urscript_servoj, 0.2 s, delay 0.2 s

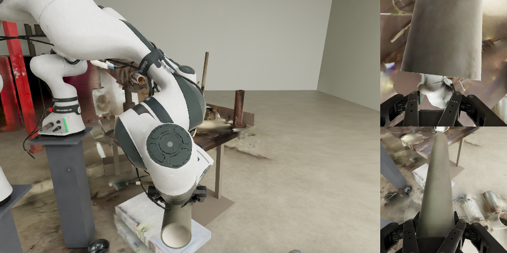R joints -14 38 -9 -104 49 115 -142, 584 -381 63, 3 66 -75, 100 -5 0, 67. L joints -46 43 31 -104 -6 132 -110, 598 180 43, -5 33 -94, 100 7 -3, 54. Camera 592 -945 471, 4 95 -32, 100 -4 0
servoj([-0.2372, 0.6670, -0.1514, -1.8158, 0.8634, 2.0049, -2.4732]) # right
rq_move(63) # right
servoj([-0.8057, 0.7502, 0.5477, -1.8072, -0.0965, 2.3028, -1.9278]) # left
rq_move(100) # left

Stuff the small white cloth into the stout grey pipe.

rq_move(177) # right
servoj([-0.8107, 0.7415, 0.5624, -1.8353, -0.0753, 2.3488, -1.9114]) # left
rq_move(213) # left
